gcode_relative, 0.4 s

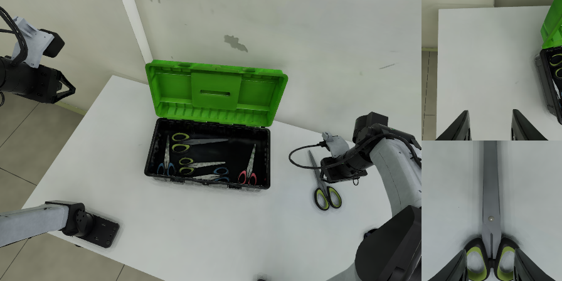R 364 -342 65, -2 0 -100, 47 -88 -1, 38. L 270 355 319, 50 2 -87, 0 -100 -2, 32. Camera 78 -60 718, 40 13 -91, 32 -95 0

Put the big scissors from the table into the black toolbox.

T1 G91 G1 X0.9 Y0.5 Z-29.2 A-0.4 B0.0 C0.1 S37.7
T2 G91 G1 X0.0 Y0.0 Z0.0 A0.0 B0.0 C0.0 S31.2
